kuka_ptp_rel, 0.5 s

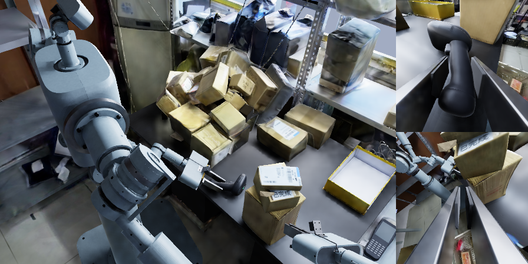R joints 125 -37 -84 -59 98 125 -65, 396 -544 255, -2 83 -56, 89 -24 -39, 8. L joints -74 -108 145 -84 35 27 -13, 410 -167 31, 59 -67 -45, -75 -66 1, 37. Camera -76 -810 1089, 37 63 -68, 86 -50 0

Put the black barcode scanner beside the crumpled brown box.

R: GRIP(6.7)
L: PTP_REL {A1 1.74, A2 3.61, A3 2.76, A4 -8.14, A5 1.16, A6 0.94, A7 1.47}
L: GRIP(24.3)
